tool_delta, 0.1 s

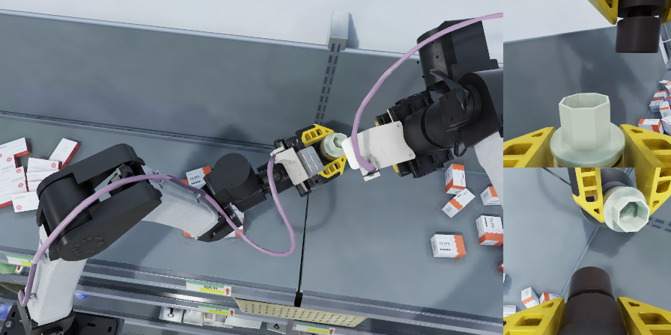R 209 526 346, -13 91 38, -37 -40 84, 35. L 138 594 389, 89 -25 39, 46 35 -82, 41. Camera 801, 0 86 51, 100 0 0

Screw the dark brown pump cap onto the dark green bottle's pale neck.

R523515501502504479465 L493502500499498500459
